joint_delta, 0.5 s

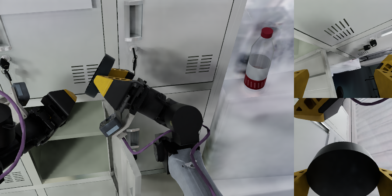R joints 4 58 37 67 -55 -102, 241 -80 651, 35 84 42, -82 6 57, 86. L joints -37 53 48 -5 3 -61, 271 13 539, 75 -64 -19, -19 -47 86, 93. Camera -230 -77 1112, 66 -13 -74, -16 -99 3

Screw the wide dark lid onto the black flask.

R492496504492495438459 L456544406602318605501
